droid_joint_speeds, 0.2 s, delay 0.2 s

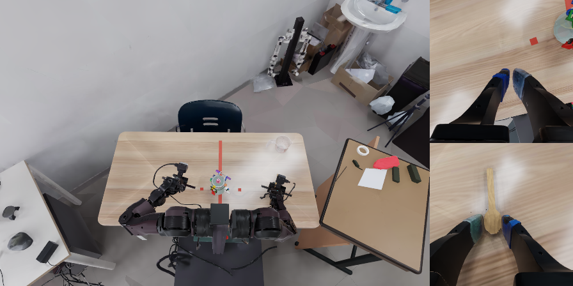R joints 6 32 -22 56 51 -13 4, 324 -326 16, 71 -24 -67, -32 -95 1, 20. L joints -14 -65 29 120 -58 22 60, 263 190 185, 43 -12 -90, -29 -96 -1, 4. Camera -195 22 1337, 51 1 -86, 2 -100 0

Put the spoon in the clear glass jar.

[-0.32, 0.39, -0.02, 0.86, 0.01, -0.07, -0.47, 1.00, 0.27, -0.11, 0.08, 0.12, 0.32, -0.10, -0.50, 0.80]
